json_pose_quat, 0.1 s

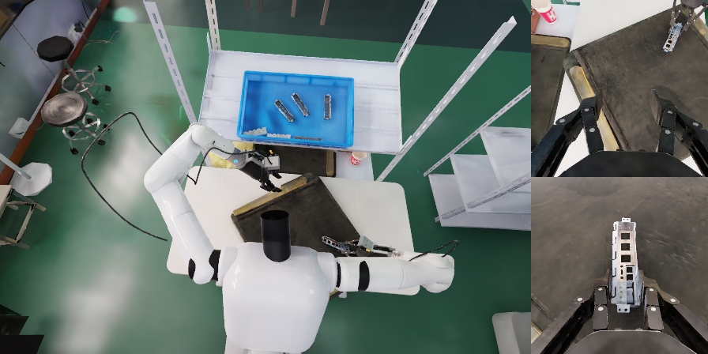R 211 -327 72, 28 73 -62, 92 -38 -3, 32. L 396 -7 327, 1 -66 -75, -100 -3 2, 60. Camera -169 45 1423, 48 1 -88, 6 -100 2
{"right": {"position": [0.211, -0.327, 0.072], "rotation": [0.251, -0.752, -0.497, -0.353], "gripper": 0.032}, "left": {"position": [0.396, -0.007, 0.327], "rotation": [0.250, 0.674, -0.649, 0.248], "gripper": 0.060}}

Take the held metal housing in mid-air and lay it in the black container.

{"right": {"position": [0.207, -0.331, 0.065], "rotation": [0.249, -0.756, -0.494, -0.351], "gripper": 0.000}, "left": {"position": [0.396, -0.008, 0.327], "rotation": [0.250, 0.675, -0.648, 0.248], "gripper": 0.061}}
